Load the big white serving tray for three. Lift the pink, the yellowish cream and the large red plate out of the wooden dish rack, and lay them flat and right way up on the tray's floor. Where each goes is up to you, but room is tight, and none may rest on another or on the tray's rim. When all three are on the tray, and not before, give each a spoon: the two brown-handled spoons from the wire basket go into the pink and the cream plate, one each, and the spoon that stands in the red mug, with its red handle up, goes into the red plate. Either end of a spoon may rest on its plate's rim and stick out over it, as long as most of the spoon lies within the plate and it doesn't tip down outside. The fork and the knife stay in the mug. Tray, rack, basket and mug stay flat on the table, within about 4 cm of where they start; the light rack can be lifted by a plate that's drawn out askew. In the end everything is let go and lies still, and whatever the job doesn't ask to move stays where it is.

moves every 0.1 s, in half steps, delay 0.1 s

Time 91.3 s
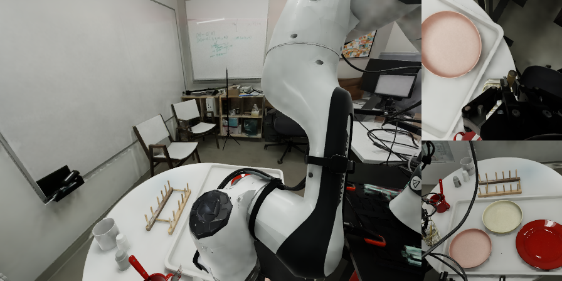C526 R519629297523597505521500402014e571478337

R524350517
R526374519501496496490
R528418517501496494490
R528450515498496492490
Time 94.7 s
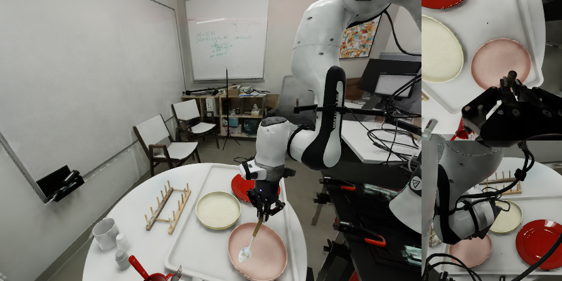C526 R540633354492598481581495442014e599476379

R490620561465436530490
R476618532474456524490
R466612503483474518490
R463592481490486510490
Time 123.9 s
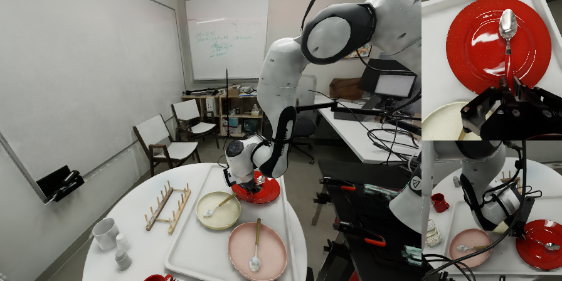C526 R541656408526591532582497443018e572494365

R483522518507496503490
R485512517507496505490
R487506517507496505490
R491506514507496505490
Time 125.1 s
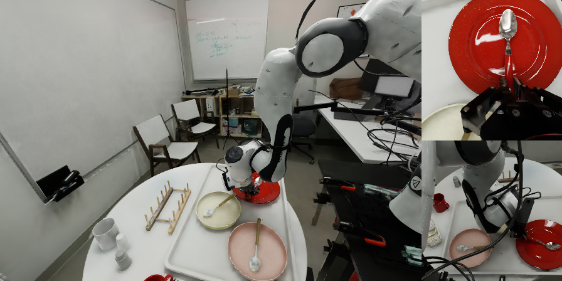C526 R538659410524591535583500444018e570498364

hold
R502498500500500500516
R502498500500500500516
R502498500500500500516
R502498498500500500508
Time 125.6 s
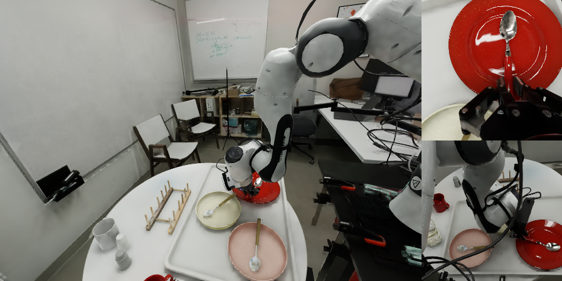C526 R538659410524591535583500444033e570498364

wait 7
R499478496
R499460494
R496424491
R497394484
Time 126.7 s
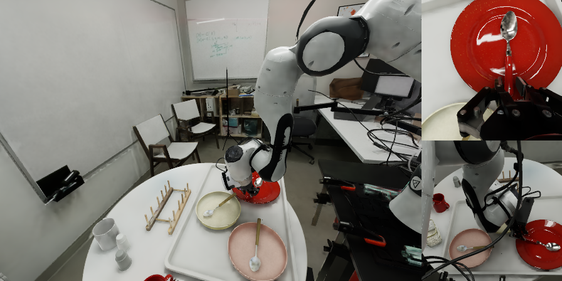C526 R537655410522591535583501444034e571493363

R498362480500500498505
R503342475499500496505
R506324472497500495511
R512316469496500493508
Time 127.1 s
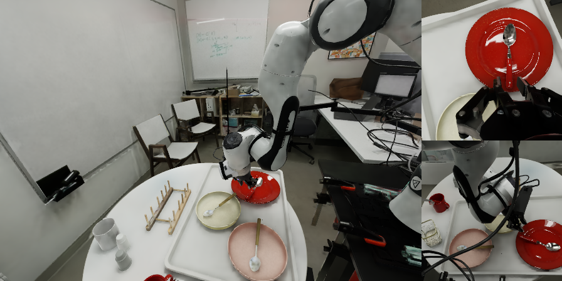C526 R534638409521591537583504444040e576482360

R516326470494500493511
R519340472494500493505
R522376477492500493506
R525406481492500493500
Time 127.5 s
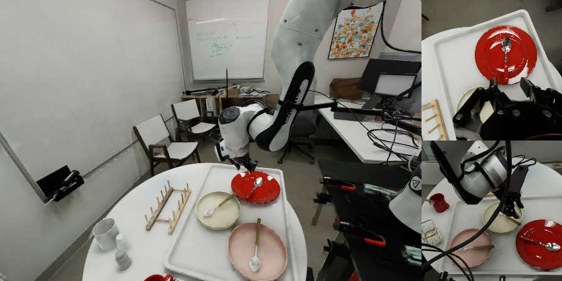C526 R532614407521590538583504444052e586467355

R523446485492500493500
R522472487492500493500
R518488490492500493500
R517494492492500493500
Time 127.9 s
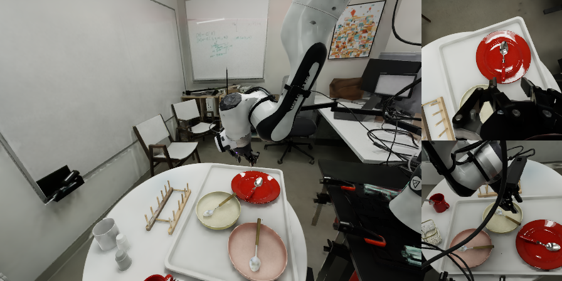C526 R533608406521590538583504444054e591461353

R513492493492500493500
R511492496492500493500
R507490496495500495500
R504492499
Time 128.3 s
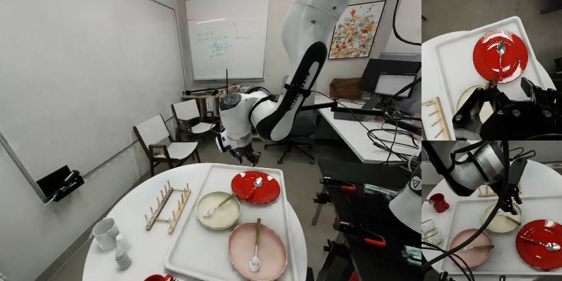C526 R535608405523591535583501444054e592461353

R500494500
hold
hold
hold
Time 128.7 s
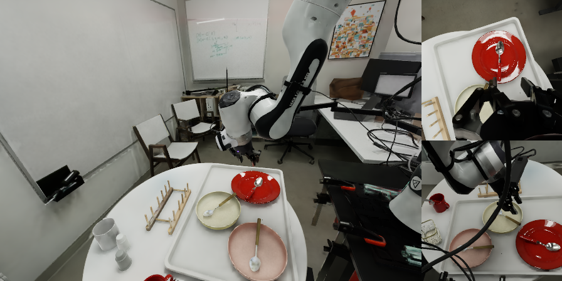C526 R535607405524591535583500444054e592460353

hold
hold
hold
hold
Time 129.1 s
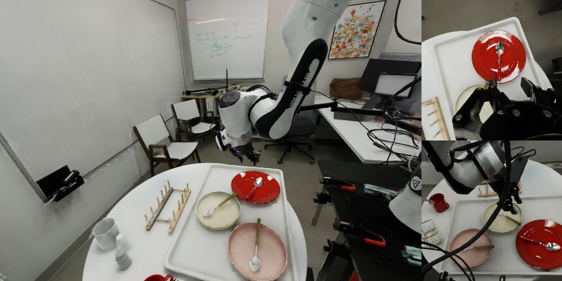C526 R535607405524591535583500444054e592460353

hold
hold
hold
hold
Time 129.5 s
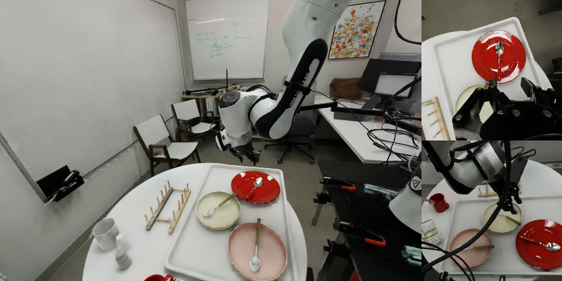C526 R535607405524591535583500444054e592460353

hold
hold
hold
hold
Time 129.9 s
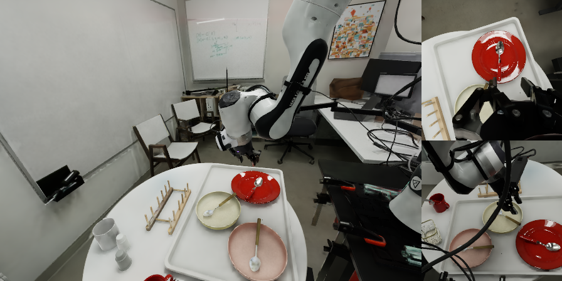C526 R535607405524591535583500444054e592460353

done
